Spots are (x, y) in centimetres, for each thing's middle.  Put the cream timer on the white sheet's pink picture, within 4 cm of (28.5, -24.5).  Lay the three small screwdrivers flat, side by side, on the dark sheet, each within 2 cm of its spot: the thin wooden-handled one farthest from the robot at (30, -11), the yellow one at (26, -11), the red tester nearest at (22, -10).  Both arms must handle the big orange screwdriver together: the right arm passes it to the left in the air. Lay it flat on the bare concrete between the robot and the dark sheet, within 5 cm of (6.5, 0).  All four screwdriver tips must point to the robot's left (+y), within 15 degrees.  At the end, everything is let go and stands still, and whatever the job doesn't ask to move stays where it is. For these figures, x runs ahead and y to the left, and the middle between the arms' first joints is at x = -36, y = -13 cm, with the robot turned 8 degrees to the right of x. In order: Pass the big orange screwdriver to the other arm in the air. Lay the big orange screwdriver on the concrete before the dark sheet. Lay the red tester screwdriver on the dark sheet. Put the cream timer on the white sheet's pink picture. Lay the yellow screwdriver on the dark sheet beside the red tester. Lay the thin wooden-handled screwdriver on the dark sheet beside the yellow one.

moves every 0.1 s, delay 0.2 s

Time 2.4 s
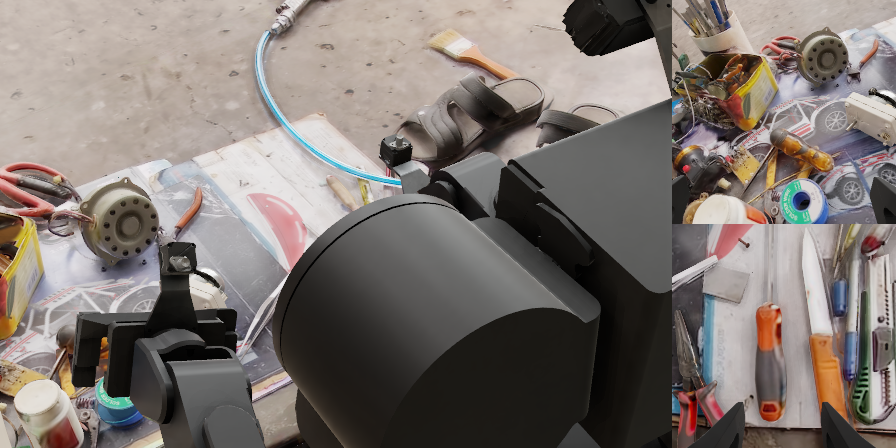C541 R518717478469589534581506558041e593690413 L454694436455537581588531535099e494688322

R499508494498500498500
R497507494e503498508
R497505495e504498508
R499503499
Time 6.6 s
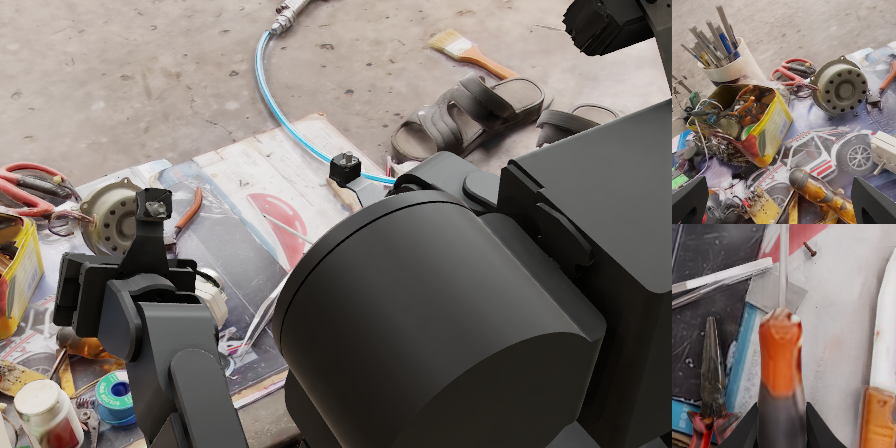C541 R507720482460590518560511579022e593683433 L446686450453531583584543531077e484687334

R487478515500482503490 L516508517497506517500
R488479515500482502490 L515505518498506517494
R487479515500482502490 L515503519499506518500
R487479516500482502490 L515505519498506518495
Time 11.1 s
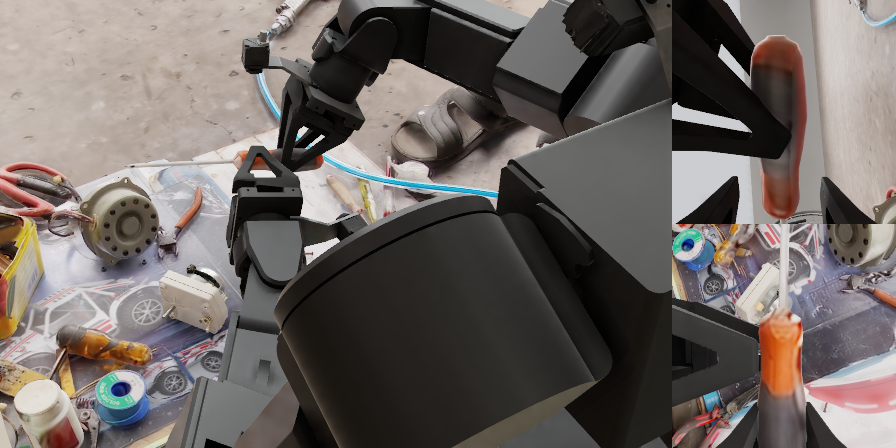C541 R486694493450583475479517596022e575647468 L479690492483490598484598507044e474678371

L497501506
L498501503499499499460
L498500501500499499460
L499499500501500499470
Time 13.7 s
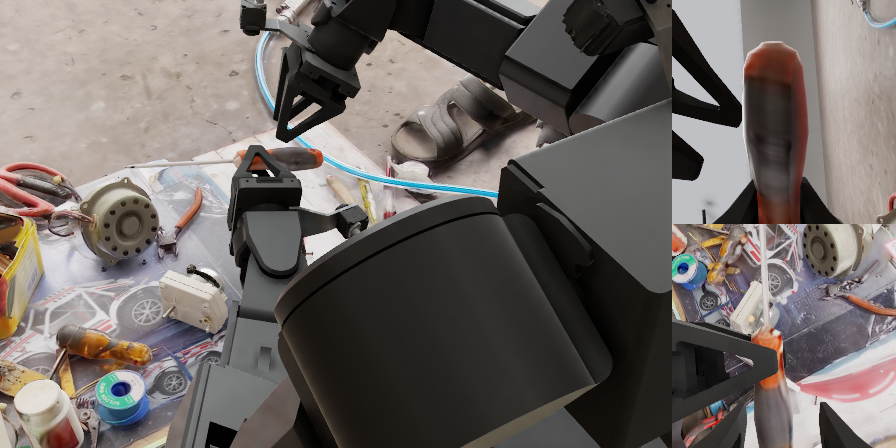C541 R487685497447583483495517598039e579650467 L478691495482491598485599506020e475678371

R512513501502518500500 L495516468485494492490
R511510502502518500500e517520487 L490510468486493493490
R512512502502518499500e515518487 L490506470487493492490
R515514501503517498500 L493508470486493492490
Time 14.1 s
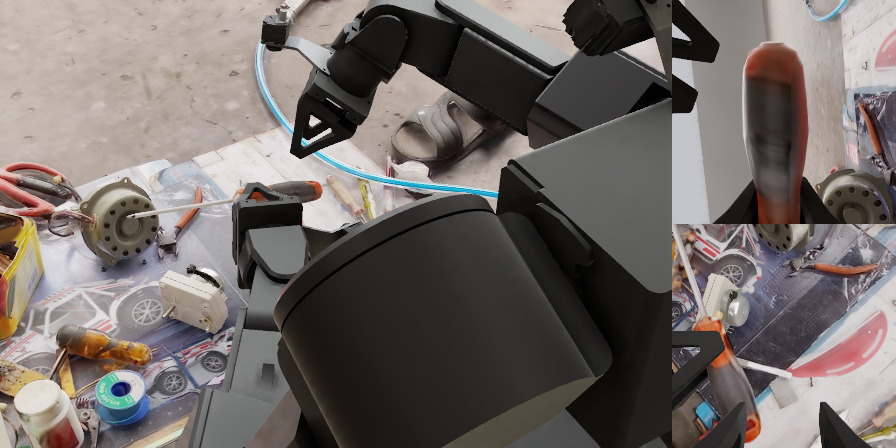C541 R491691499446584499524516596039e585660461 L477700486473518595499598481020e475681365

R513516498502518499500 L493511470485493492490
R512516498502518499500 L492512470486493492490
R509513498501517499500 L490512470486493493490
R504511496501517500500 L490513469485493493490
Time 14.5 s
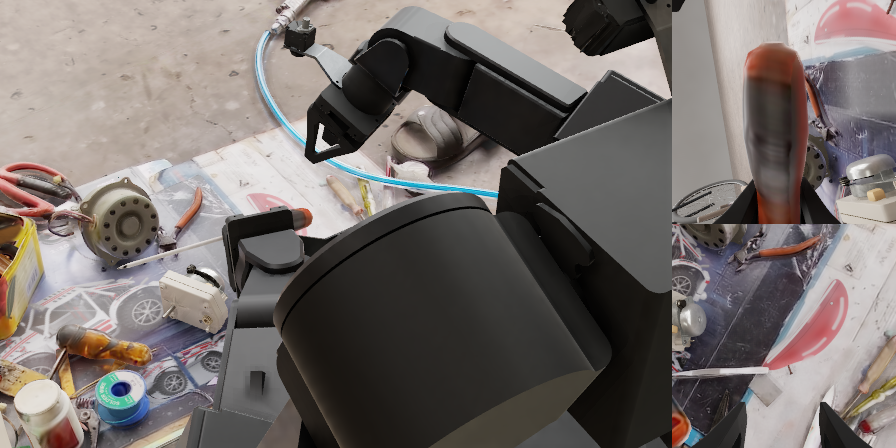C541 R498697503453586518550510586039e587666456 L475704476468541585515591461020e475682359

R504513496501518500500 L490514469484493492490
R507515495500518500500 L490514470485493492490
R508516496500518500500 L491513471485492492490
R508515497501518500500 L494515471484492491490
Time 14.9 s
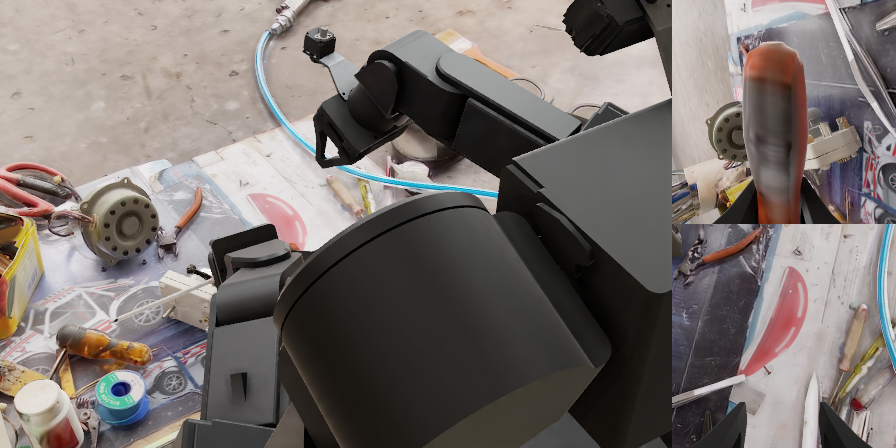C541 R501701505461586532572507569039e586671450 L472710465466563570529577444020e477683356

R508516497500518499500 L498514474485493491490
R508518496499518499500 L500514474485493491490
R509521497499518498500 L498516472485492491490
R511524497499519498500 L498519472486492490490
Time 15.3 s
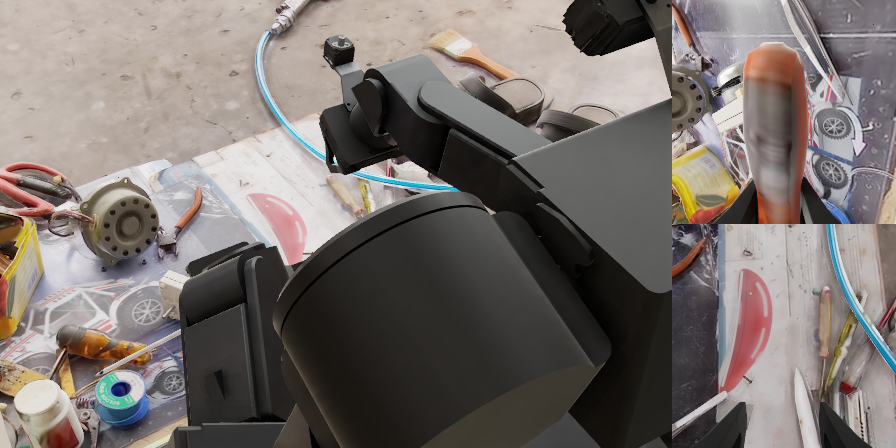C541 R504703507472585544588505547039e581674445 L469714454468581549543559431020e481685356

R511524496499518498500 L504526471488496491490
R511524496498518497500e488500494 L507533468489498493490
R508520495498511498500e494499499 L508529473492499496490
R508520499499509497500 L508529474493500496490
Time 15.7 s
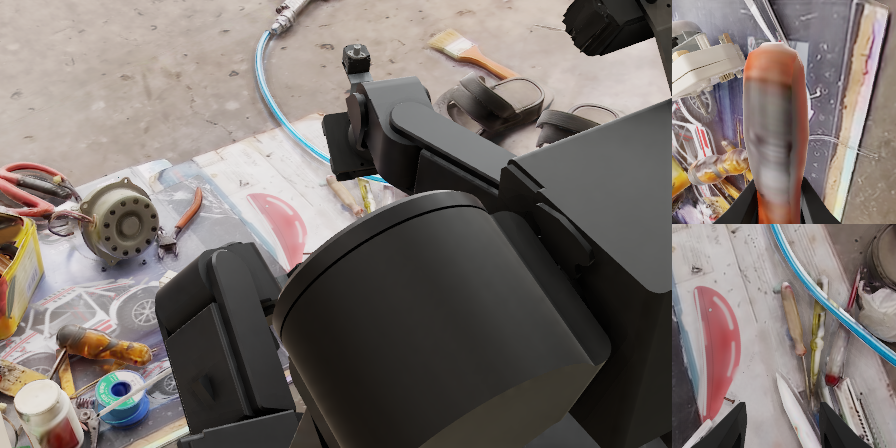C541 R508709508486585552598504520039e576675441 L470720445474590536553544427020e486687356

R510515505501514498500 L509530474493501496490e494500479
R505513500499509498500 L506525477494501497490e491499482
R507518503498505499491 L498524479494501501490
R515524511500505500491 L495521485496500501490
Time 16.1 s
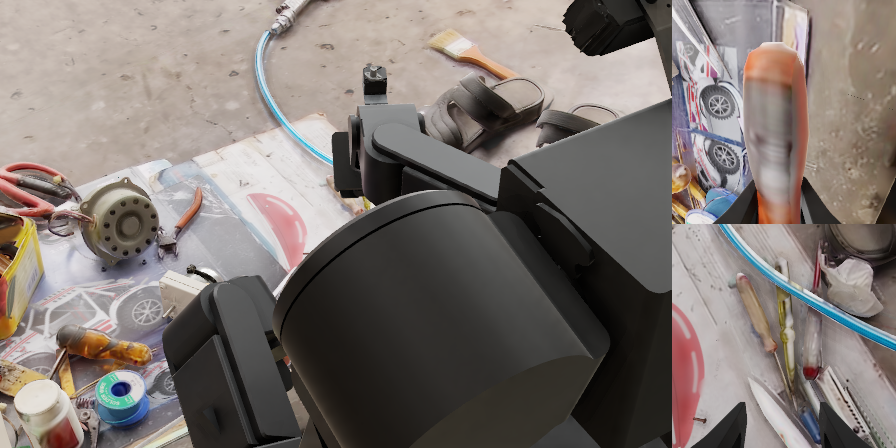C541 R511716508496585552600501506039e573675440 L475727439481593531554536424020e488688352

R515523508498505499495e504497506 L497517488496501501490
R513520504498502498496e505497507 L497516487496500501490
R511513510501499498495 L496515489496500501490
R513509510 L497514488496500501490
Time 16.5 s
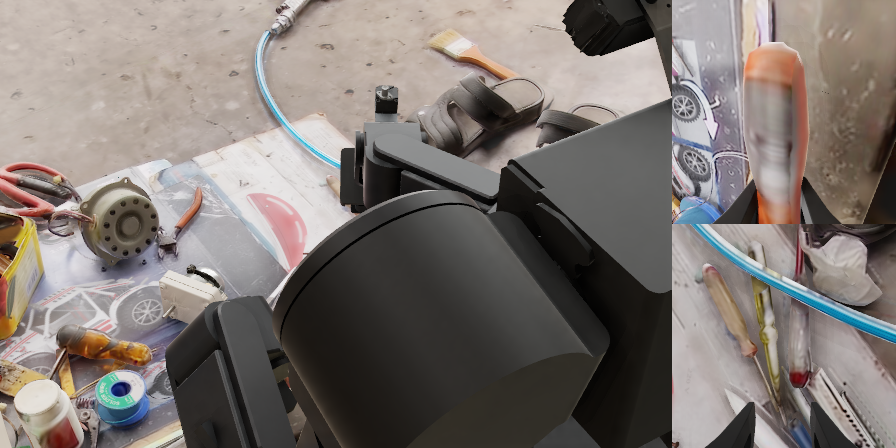C541 R514723510498585552600502502028e572674440 L474730438480593531555536425020e486688350

R511506505 L496512488496500501490
R506501503 L496508489497500501514
R504501503 L496507489497500501514
R504501503 L496504489497500501513
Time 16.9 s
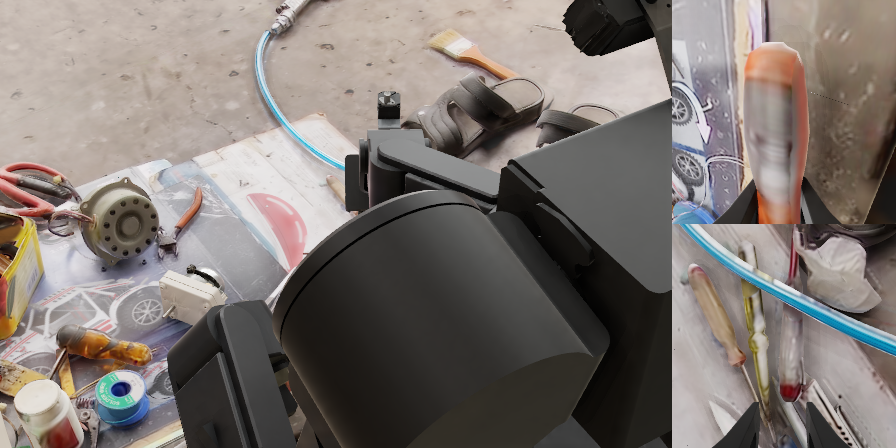C541 R516725512498585552600500502025e573674442 L474731438480593530555536424020e486688350

R504500502 L497503489
R502499502 L499495489
Re504497506 L501487488e500501492
Re503496507 L497485496502499501540e495499494
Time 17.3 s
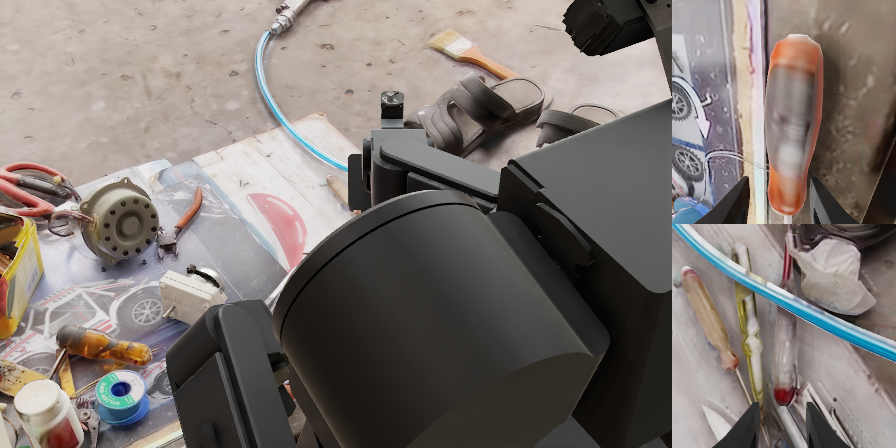C541 R517725513499585553600500502025e573674442 L473730436479594528554535424032e486688350

R500497502 L492488503503500503540
L489492503501500504528
R498500498 L487493503501500504509
R498500498 L486491505502500504500
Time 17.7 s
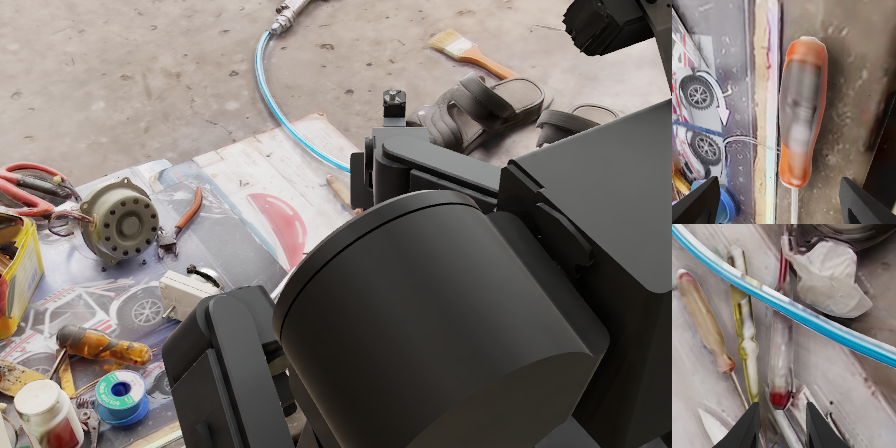C541 R517725513499585552600500502025e574673443 L474725437480593531555537425071e486688349

R498500498 L487493502501499504500
L489495501501499504500
L491496501501500503500e487495498
Re503497506 L491495502501500503500e486495499
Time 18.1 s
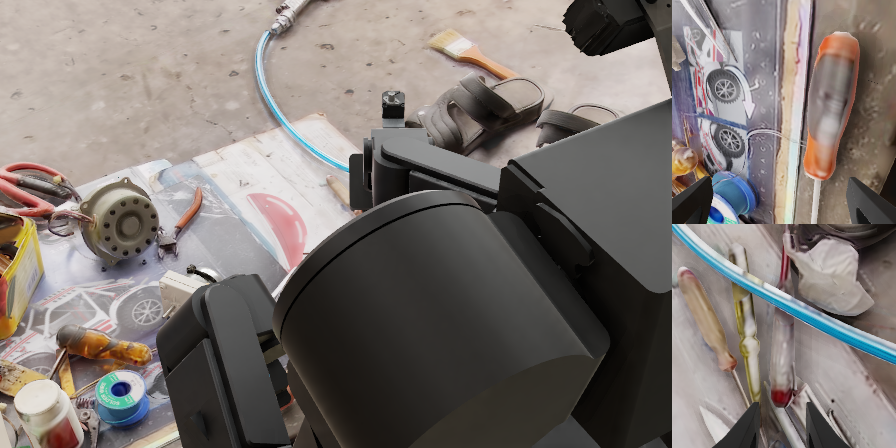C541 R517726513499585552600500502025e574673444 L472722439477591533555541427073e484687350

Re503496507 L489495501500501504500
R502497504 L490497499500500503500
R501497503 L493499498
L493501496
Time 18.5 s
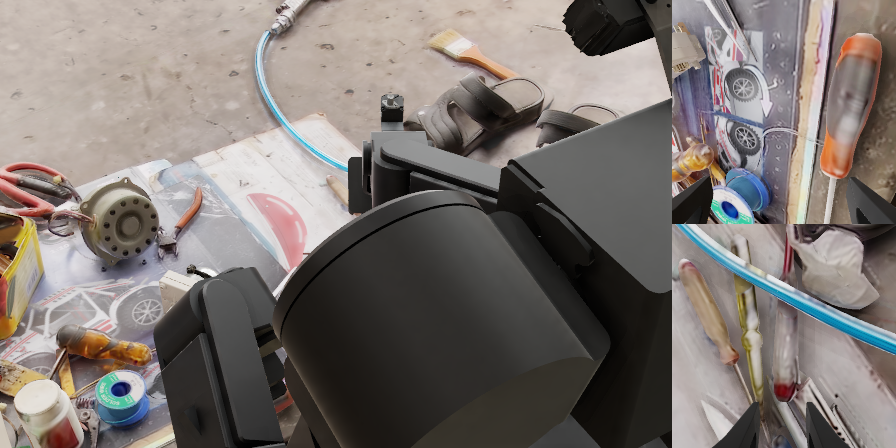C541 R517726512499585552600500502025e575672445 L471720441476590536555543428073e482687351

L493501496
L493501496
L493501496
L495501497
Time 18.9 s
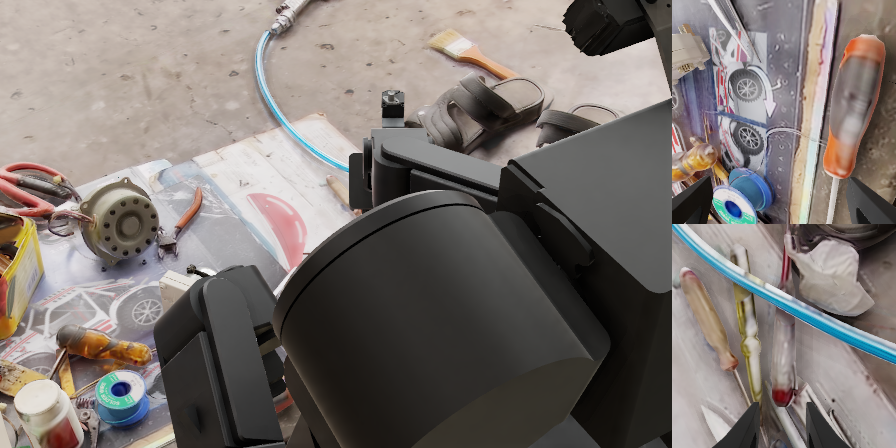C541 R517725512499585552600501502025e575672445 L471720441476590536554543428073e482686351

L498500499
hold
hold
hold
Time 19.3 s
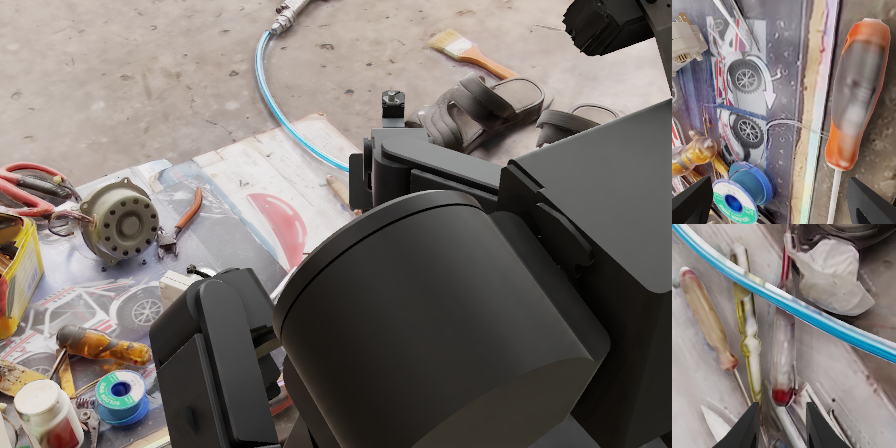C541 R517725512499585552600500502025e575671446 L469720440475590535554543428073e481686350

R500503504498501500500
R501505508496502500500
R503508510495503499500
R503513507493503499500
R503517501494502499500
R501516496497501499500
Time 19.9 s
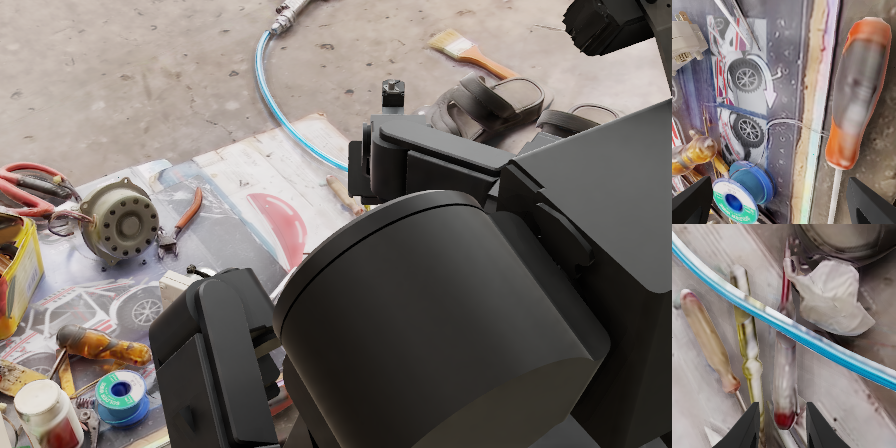C541 R517725518499587549600501500025e573669448 L469720440475590535554543428073e481686350

R497516490497500500500
R496516489497500500500
R497515490497500500500
R498515491497500500500
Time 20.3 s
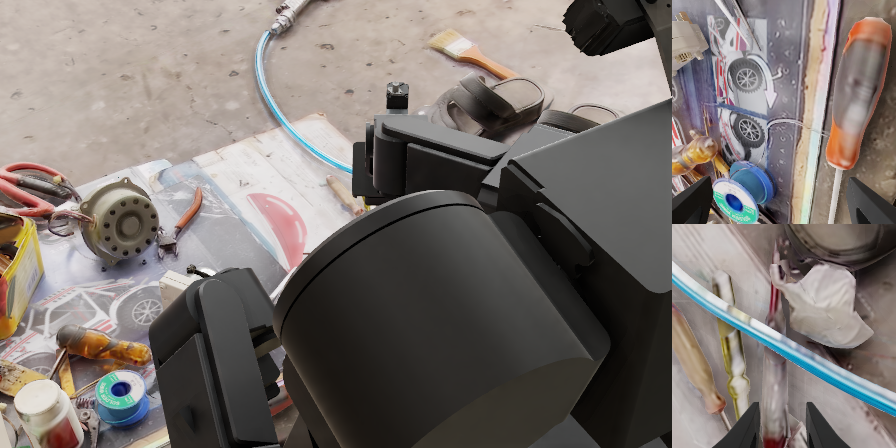C541 R518728519500587549600501499025e572667450 L469720440475590535554543428073e481686350

R498511492e497497501
R497509491497500500500e497497501
R499503497499499498495
R502503499499500498495
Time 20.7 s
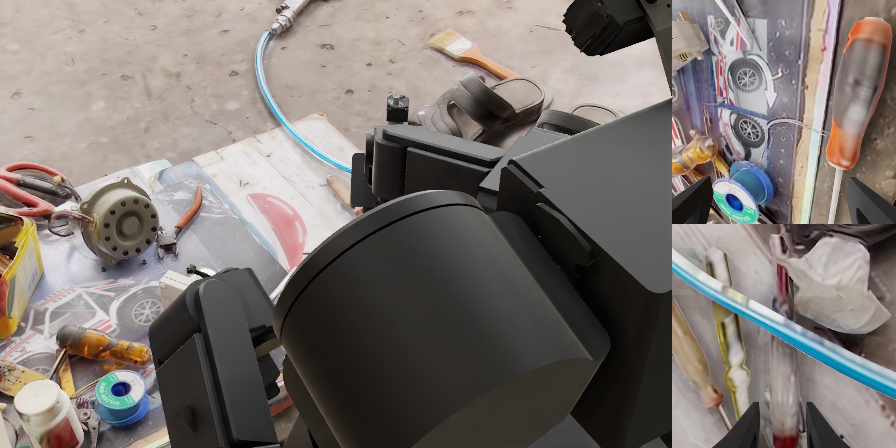C541 R516731516498588547600503499025e571667450 L469720440474590535554544428073e481686350

R502503499499500498490
R502505497499500498491
R501505496499500499492
R500503498500500499494
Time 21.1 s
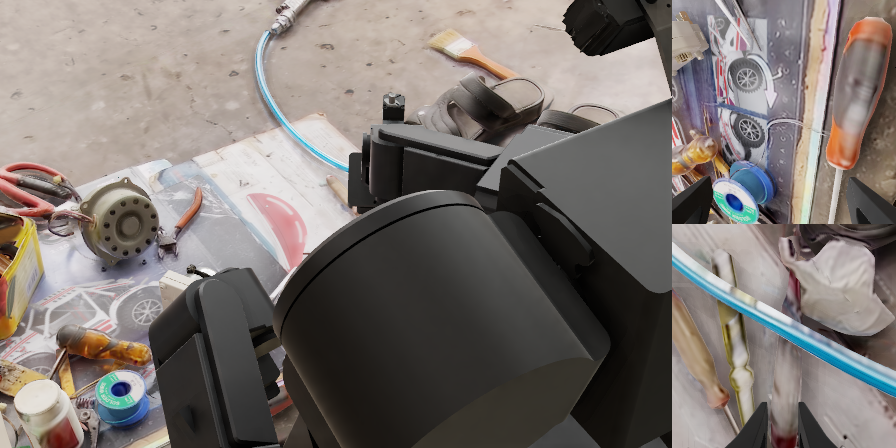C541 R517731517499588547600501499012e571666450 L469720440474590535554544428073e481686350

R500502498500500500495
R500503497499500500495
R500498495496500500505
R500494494493500500500
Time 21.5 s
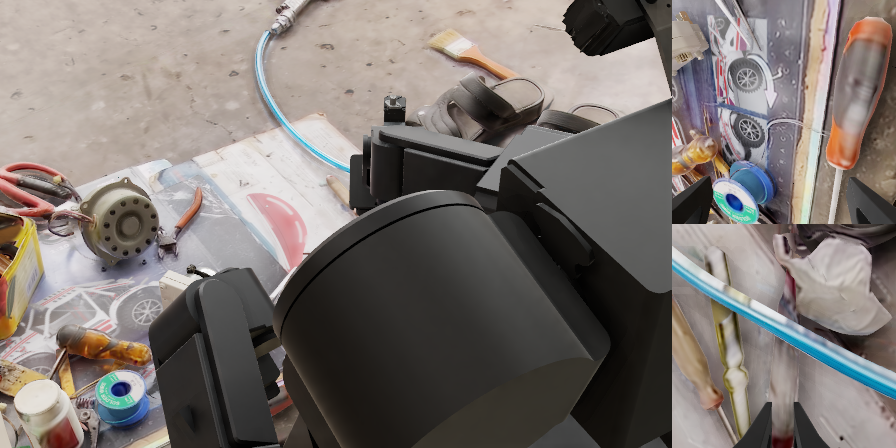C541 R517731517500588547600501499011e571666450 L469720440474590535554544428073e481686350

R498487487491499501500
R499482482490499501500
R500479479493497502500
R502485470495495501500
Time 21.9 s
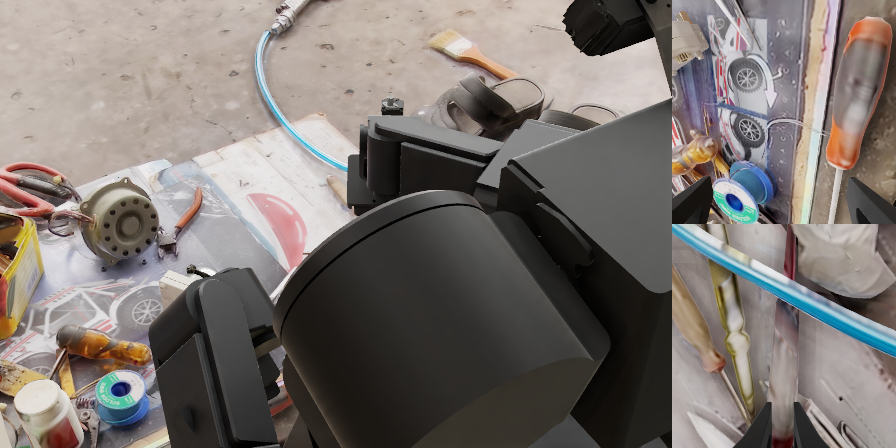C541 R516728511501595532600500498011e572666451 L469720440474590535554544428073e481686350

R503493477498496501500
R503492480501493502500
R505489480501491502500
R508490480502490501500
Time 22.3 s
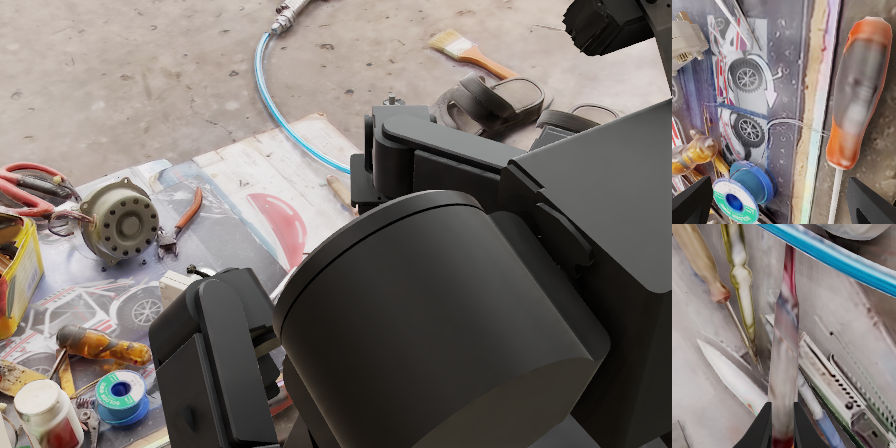C541 R517723501499597526600500504011e579669450 L469720440474590535554544428073e481686350

R505495486502494501500
R504495491504491502500
R507495491505488502500
R512497493504490501500e528503502
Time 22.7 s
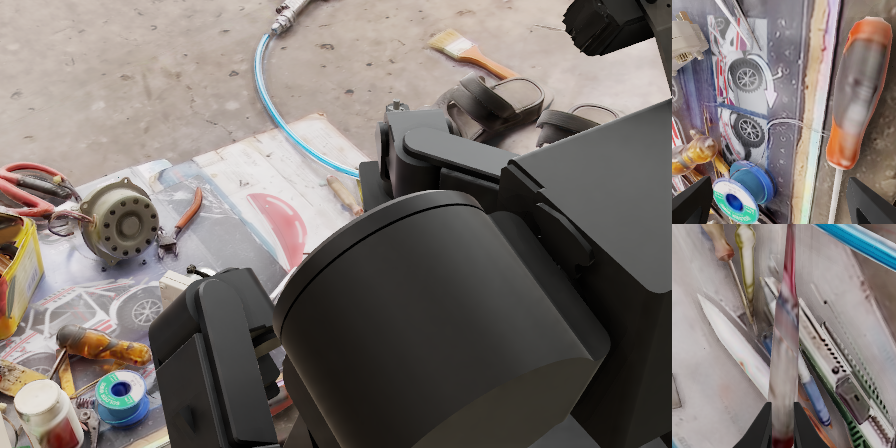C541 R519721496495596527599501514011e586672449 L469720440474590535554544428073e481686350

R512498495504491501500e526501503
R507496498505490502500
R507497497505490503500
R507500494503492502500
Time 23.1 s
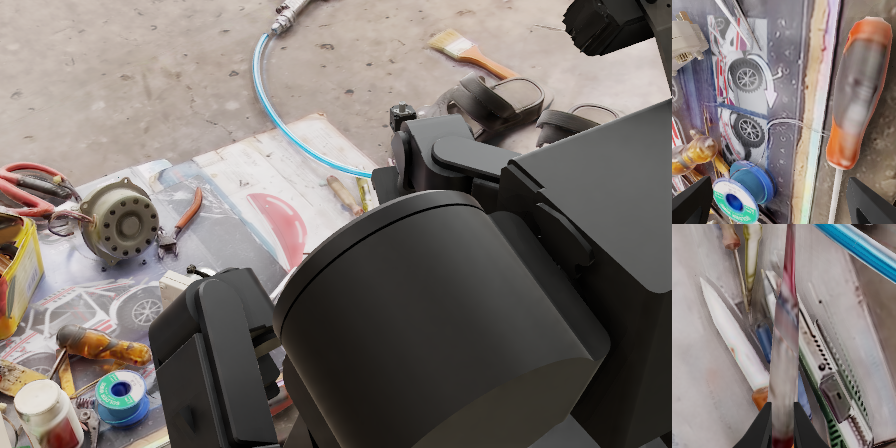C541 R523720496490594533596500527011e594673450 L469720440474590535554544428073e481686350

R508500494503493502500
R507499496504492502500
R506500495502494501500
R505502494
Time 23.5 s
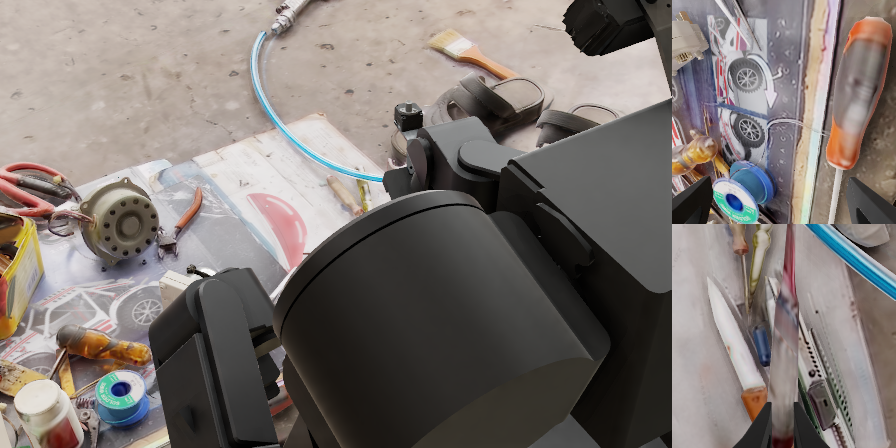C541 R525719496485591537593500537011e599673450 L469720440474590535554544428073e481686350

R501501494
R500501494
R501501494
R501501494
R501501496
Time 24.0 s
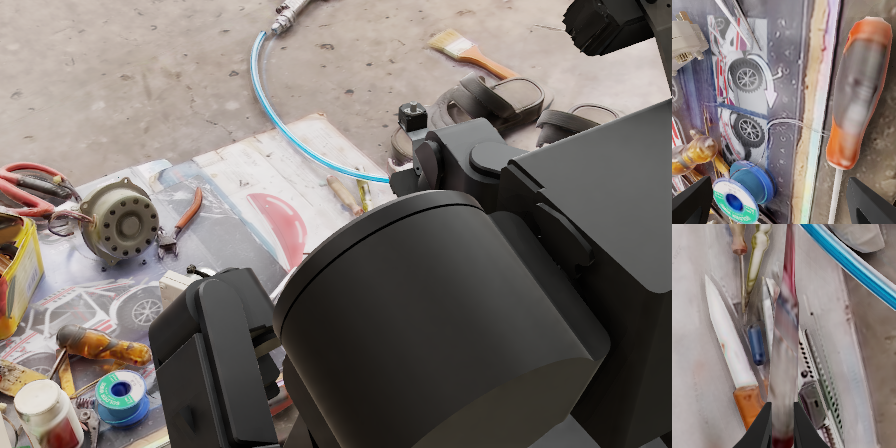C541 R526719496484591537592500539011e602673450 L469720440474590535554544428073e481686350

R502501498
hold
hold
hold
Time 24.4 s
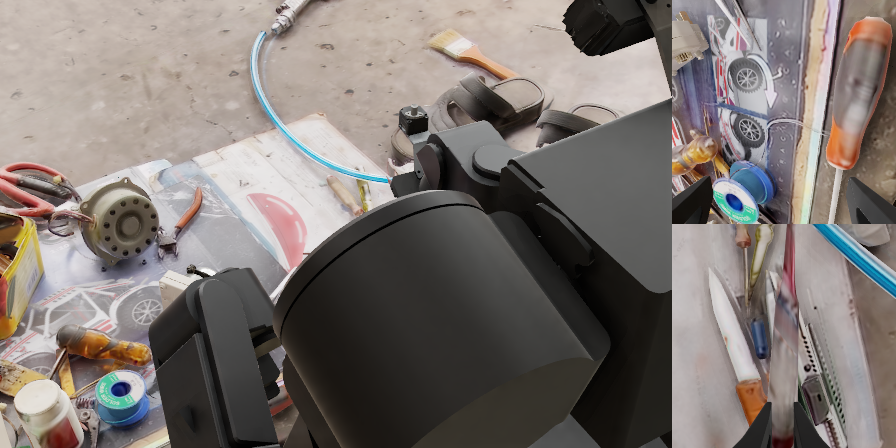C541 R526719495484591537592500539011e602674449 L469720440474590535554544428073e481686350

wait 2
L501500501e500500501
L502500504501499499500e500500502
L503499508503498498500e500500504
L505497513505496497500e501500506
L508497517505495496500e501500508
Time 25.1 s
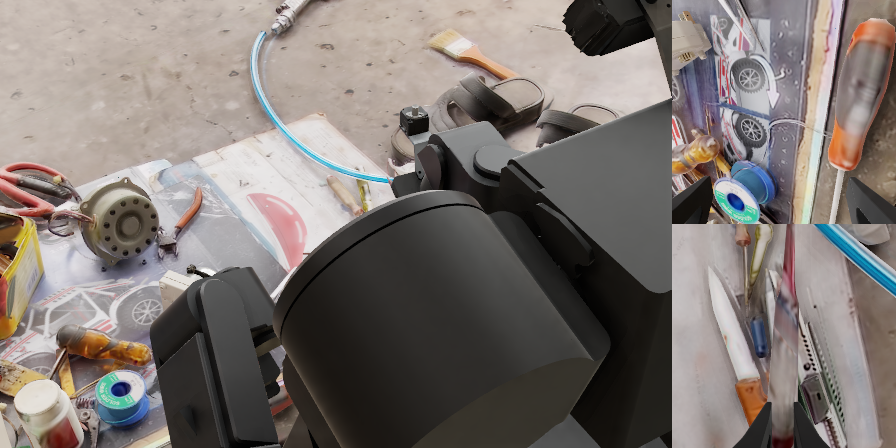C541 R526719495484591537592500539011e603674449 L469719441473589536555545430073e481686351

L511498521506495494500e502500510
L511498524508493493500e503500511
L513497526509492492500e505500512
L518496528509492491500e506500515
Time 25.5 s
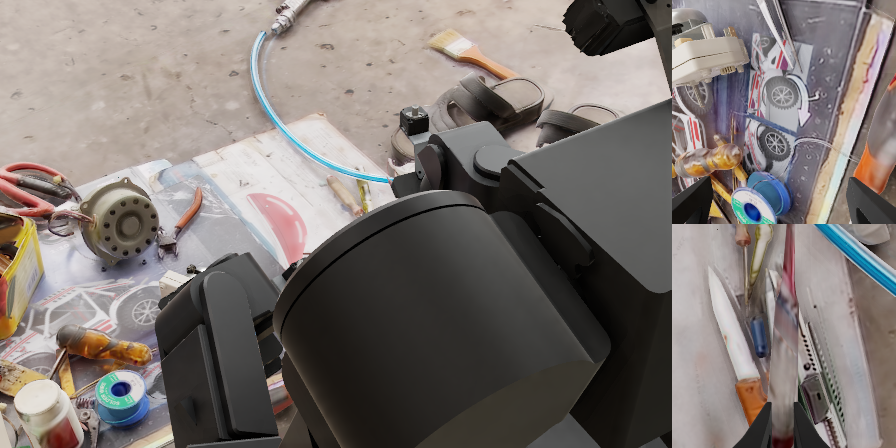C541 R526719495484591537592500539011e603674449 L469717448473586543564549441073e480685353

L518494531510491490500e506500517
L516493531510490490500e506499518
L515494531510488489500e506499518
L515494530510487489500e506499519
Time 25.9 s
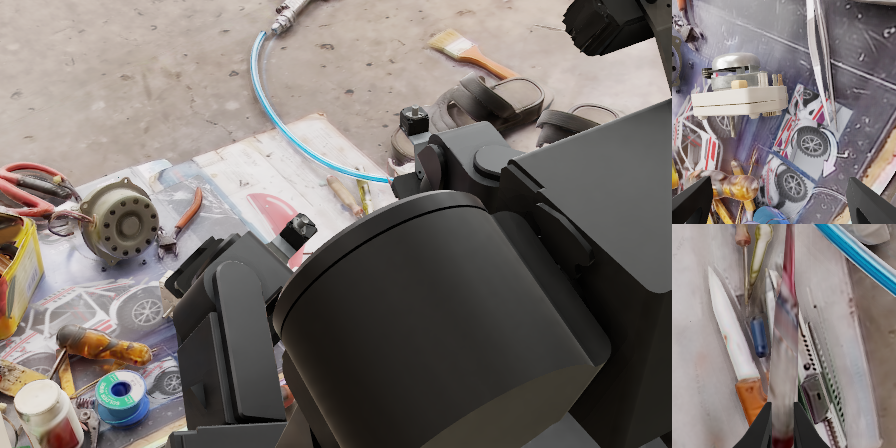C541 R526719495484591537592500539011e603674449 L472713459475582552577549459073e480685357

L514494529509487489500e507498520
L512494528509487489500e507498520
L511494527509486489500e507497520
L510496524508485489500e507497520
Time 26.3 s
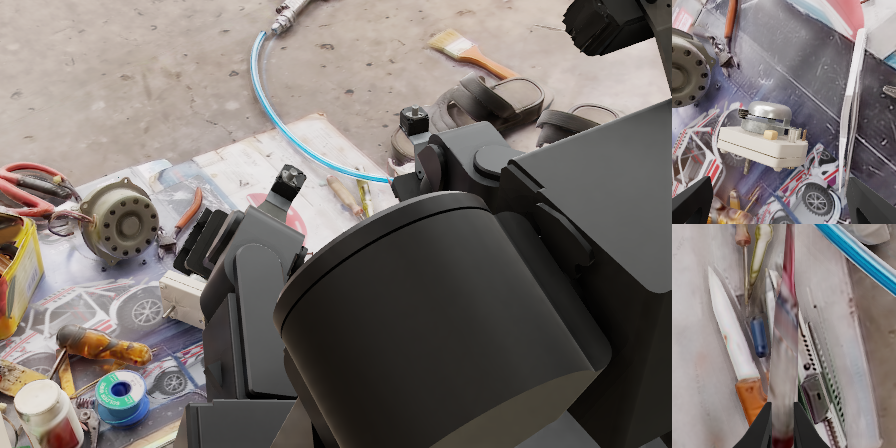C541 R526719495484591537592500539011e603674449 L473709470474576559589542485073e481684363

L509497522508484489500e507497520
L508499520507484489500e507496520
L507500517506484489500e507496520
L506501514505483490500e508495520
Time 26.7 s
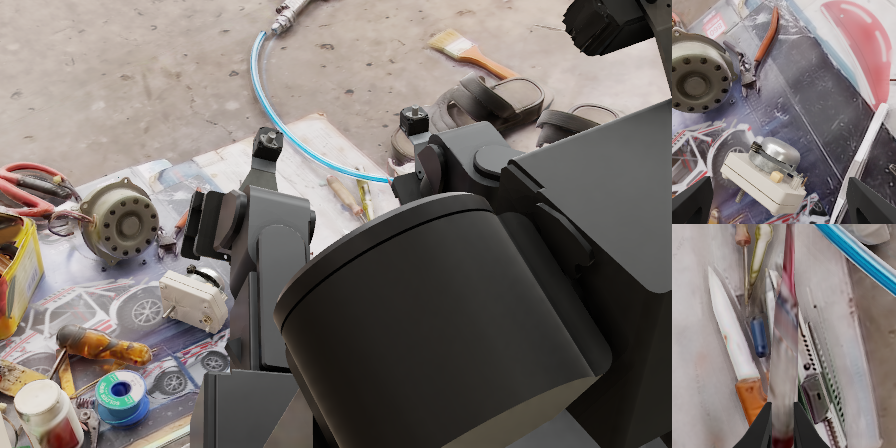C541 R526719495484591537592500539011e603674449 L472706478469572562595530513073e482682370

L506502512505483491500e508495520
L507503510504483491500e508495520
L506505507503483491500e508494519
L506505505502484492500e508494518
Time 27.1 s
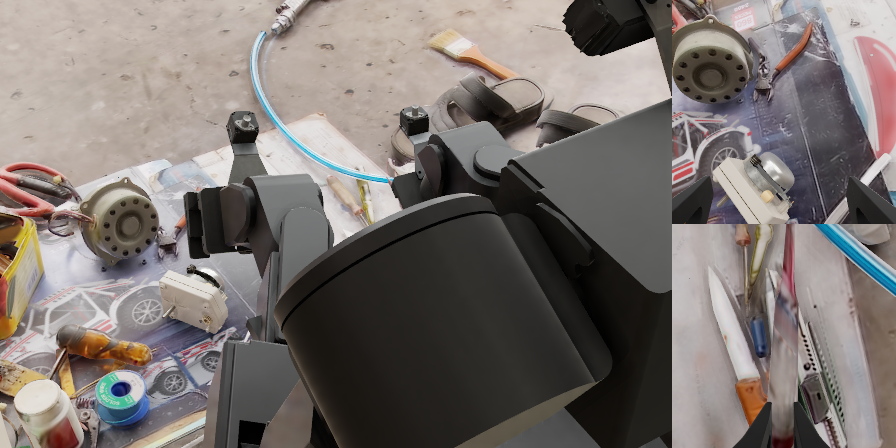C541 R526719495484591537592500539011e603674449 L470706481461571558590516541073e483680377

L506506502502484493500e508494517
L507506500501485493500e508494517
L508506499500486494500e508494516
L507506498501486495500e508494515
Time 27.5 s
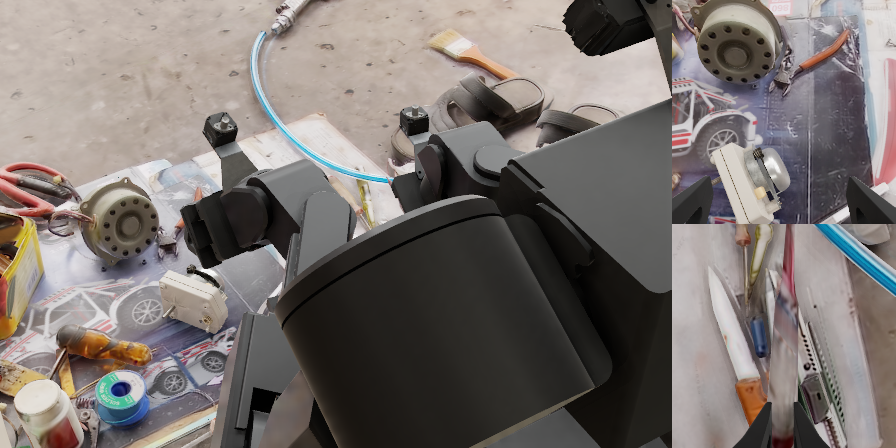C541 R526719495484591537592500539011e603674449 L469707480453573550577506563073e484678382

L508505497500487496500e508494515
L509506496499488496500e508495513
L509505497500490496500e507495512
L510504498500491496500e507496511
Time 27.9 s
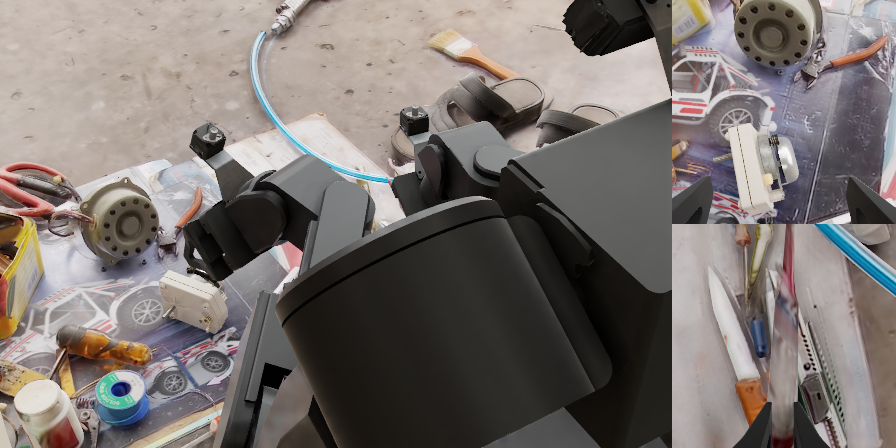C541 R526719495484591537592500539011e603674449 L468708477447575540562502578073e485676387

L509504497499493497500e507497509
L510503499499495498500e506497509
L510503500500496498500e506497507
L509503502e506498506
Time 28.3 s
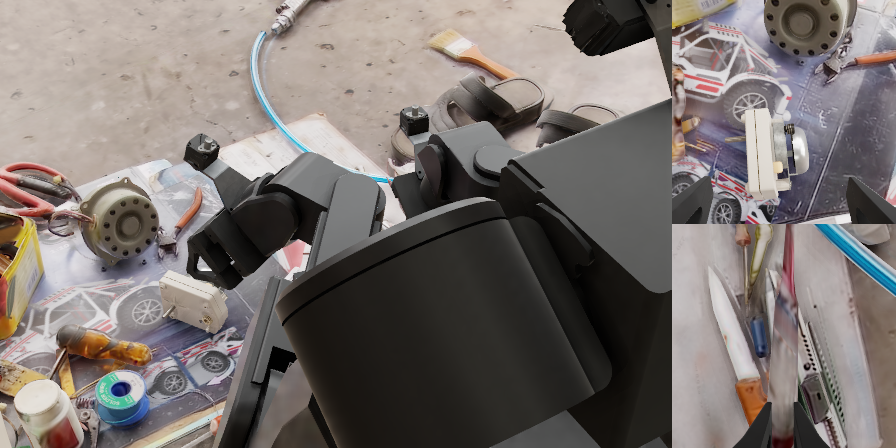C541 R526719495484591537592500539011e603674449 L468709475445576534552500585073e485674389

L509501503e506499504
L509501503
L508501503
L509501503
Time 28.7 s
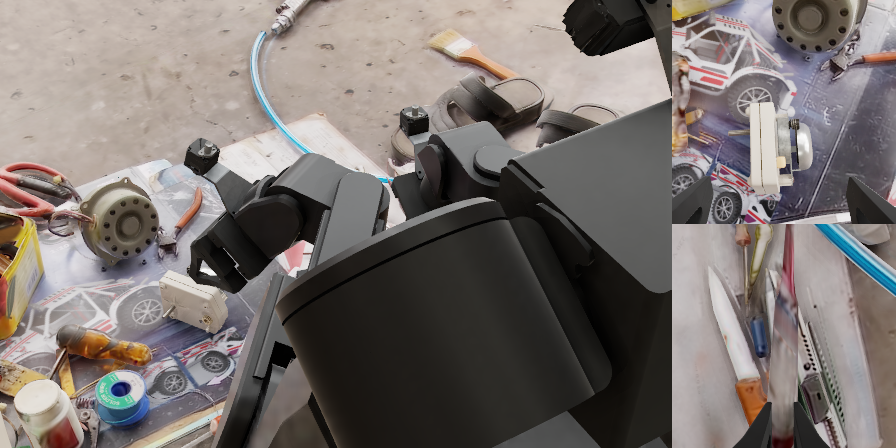C541 R526719495484591537592500539011e603674449 L468710474445577533551500586073e486674390

L507501502
L503501501
hold
hold
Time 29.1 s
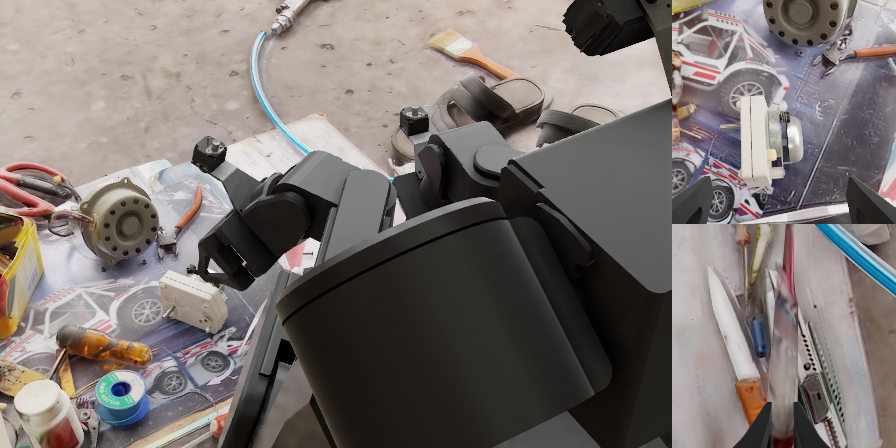C541 R526719495484591537592500539011e603674449 L471710475446577533551499586073e487674391

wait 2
L496507502501498502500
L491513503502497503500
L489527502501495502500
L484535501501494504500
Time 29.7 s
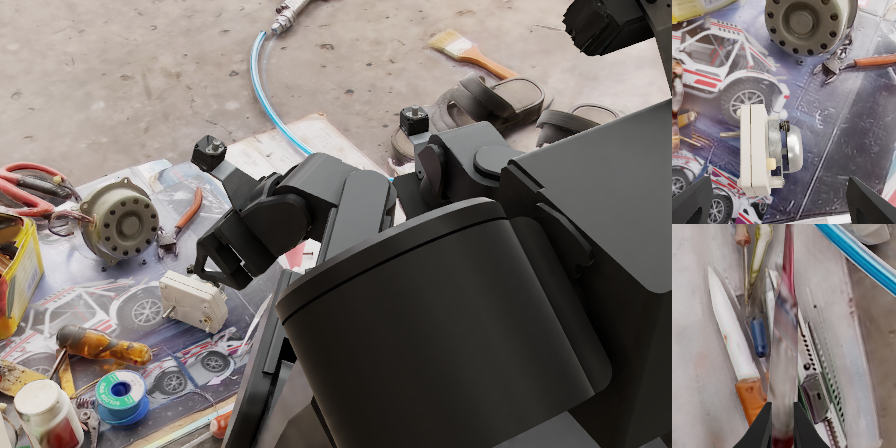C541 R526719495484591537592500539011e603674449 L469711477442574534549499587073e489674391

L489538497498495501500
L493535495497497499500
L493529496
L494526498e496494507
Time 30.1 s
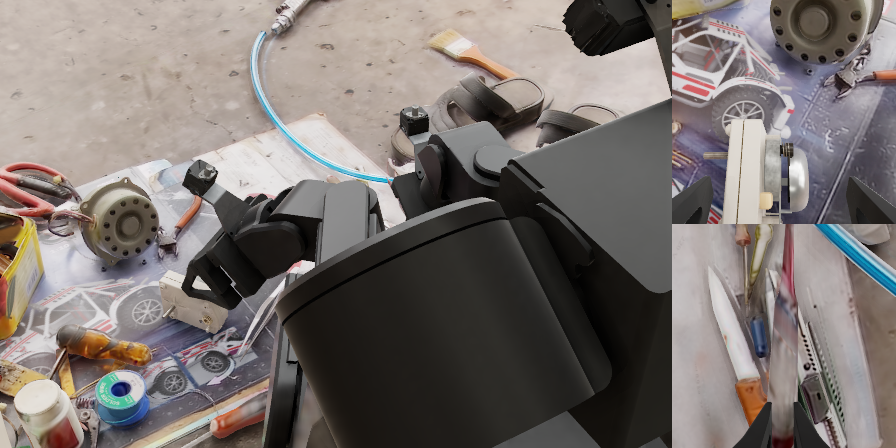C541 R526719495484591537592500539011e603674449 L464722479437570533545499589073e494674394

L495518500e494492508
L490508501498501503500
L491504499499500501495
L495504497499499500495
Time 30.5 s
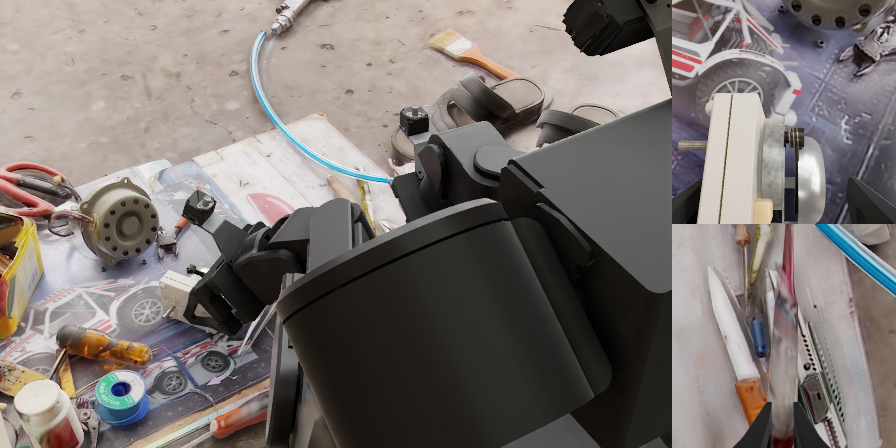C541 R526719495484591537592500539011e603674449 L463729479437571532545499589073e494673395

L496502498500499500490
L497502498500499500490
L498501499500500500490
L499500500500500499490
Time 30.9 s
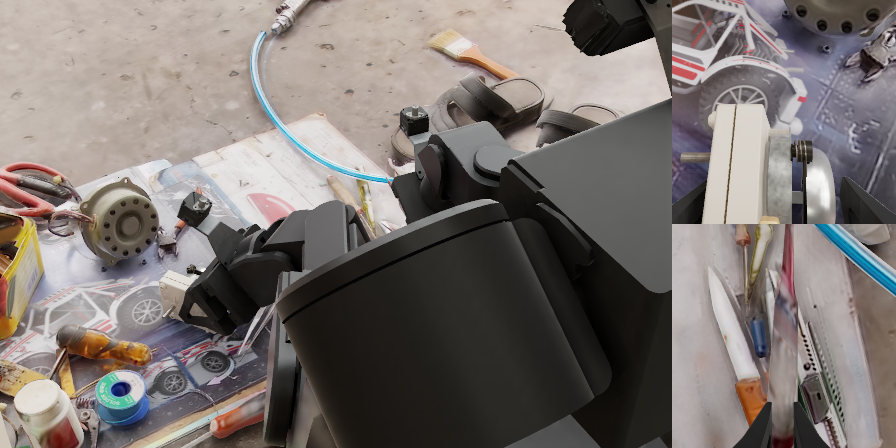C541 R526719495484591537592500539011e603674449 L462730478437571531544500590060e494673396

L498500500500500500490
L498499500500500500490
L498500500500500500495
L498499500500500500495
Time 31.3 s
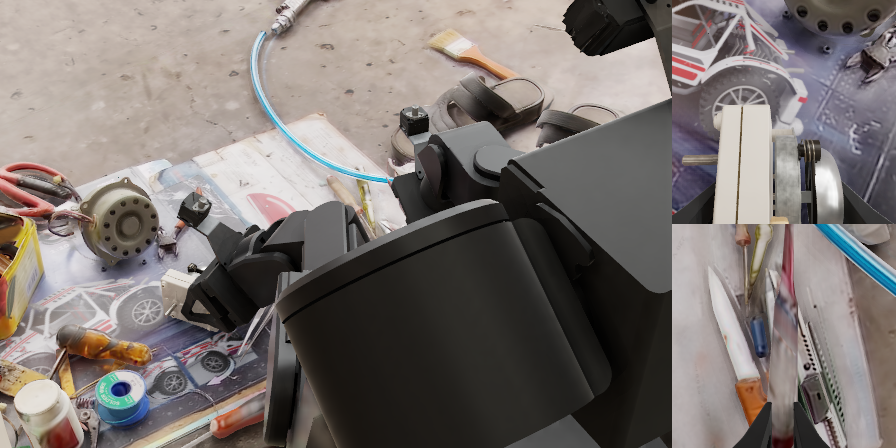C541 R526719495484591537592500539011e603674449 L462730478437571531544500590054e494673396

L499493499500500500495
L500486499500500500505
L504482505501505502500
L504482508502510503500
